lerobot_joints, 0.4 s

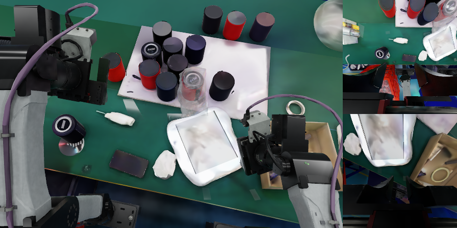R joints 8 66 59 -60 -10 -18, 221 -179 145, 34 23 -91, 48 -88 -4, 38. L joints 12 86 111 -88 6 11, 272 275 305, 47 0 -88, -1 -100 0, 87. Camera 51 19 797, 39 7 -92, 19 -98 0
{"right_j1.pos": 8.1, "right_j2.pos": 66.3, "right_j3.pos": 59.0, "right_j4.pos": -60.3, "right_j5.pos": -10.3, "right_j6.pos": -18.2, "right_grip.pos": 44, "left_j1.pos": 11.6, "left_j2.pos": 85.7, "left_j3.pos": 111.1, "left_j4.pos": -87.9, "left_j5.pos": 5.6, "left_j6.pos": 10.7, "left_grip.pos": 100}

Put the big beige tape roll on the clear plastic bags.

{"right_j1.pos": -7.7, "right_j2.pos": 66.0, "right_j3.pos": 58.6, "right_j4.pos": -60.8, "right_j5.pos": -15.5, "right_j6.pos": -29.3, "right_grip.pos": 43, "left_j1.pos": 11.6, "left_j2.pos": 85.7, "left_j3.pos": 111.1, "left_j4.pos": -87.9, "left_j5.pos": 5.6, "left_j6.pos": 10.7, "left_grip.pos": 100}
